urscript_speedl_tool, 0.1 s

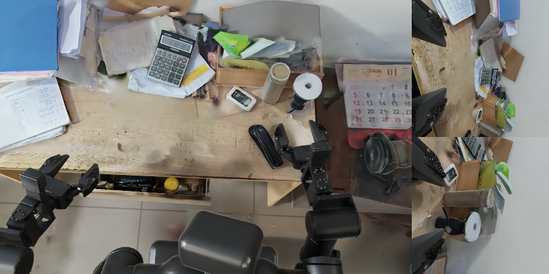R 280 1018 401, -12 27 96, 99 0 12, 82. L -342 971 266, 31 47 82, 95 -9 -31, 82. Camera 1147, 0 95 32, 100 0 0

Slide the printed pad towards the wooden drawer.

speedl(in_tool([0.000, 0.000, 0.000, 0.00, 0.00, 0.00]), a=5) # right
rq_move(0) # right
speedl(in_tool([0.158, -0.207, 0.039, -0.09, 0.32, 0.01]), a=5) # left
rq_move(0) # left
